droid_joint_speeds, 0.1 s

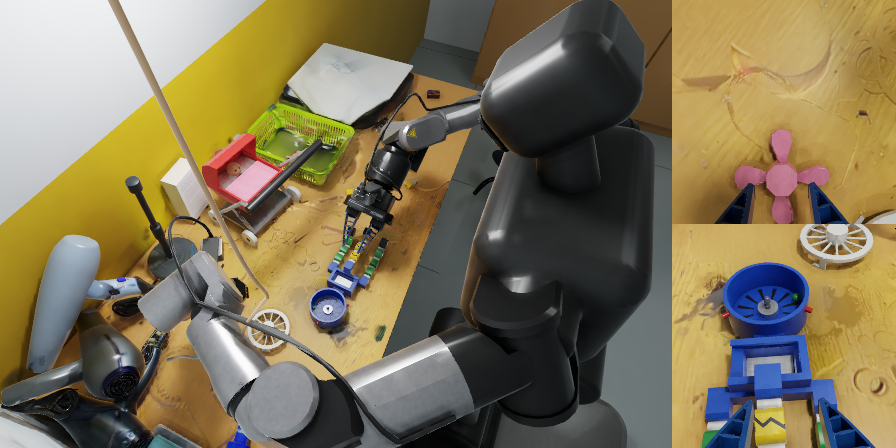R joints -33 -59 41 -114 85 -46 40, 318 -11 80, 5 81 -58, 100 -6 0, 35. L joints -66 61 -58 -72 -84 -61 -56, 509 232 62, 25 -34 -91, -80 -59 0, 28. Camera 118 469 866, 27 -53 -81, -89 -45 0

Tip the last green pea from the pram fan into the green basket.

[-0.05, 0.02, 0.01, 0.01, 0.04, -0.05, 0.06, 0.64, 0.00, 0.00, 0.00, 0.00, 0.00, 0.00, 0.00, 0.72]
